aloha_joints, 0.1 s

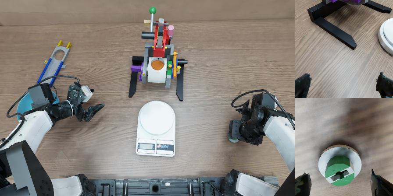R joints -17 81 36 -46 1 -3, 181 -316 37, -1 0 -100, -28 -96 0, 57. L joints 21 91 42 -19 57 64, 323 222 113, 49 -71 -50, -82 -57 1, 69. Camera 65 26 792, 35 0 -94, -3 -100 -1
[0.366, 1.593, 0.726, -0.323, 1.000, 1.109, 0.76, -0.304, 1.407, 0.629, -0.799, 0.021, -0.047, 0.63]

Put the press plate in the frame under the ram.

[0.366, 1.593, 0.726, -0.323, 0.999, 1.109, 0.77, -0.301, 1.456, 0.610, -0.742, 0.017, -0.052, 0.63]
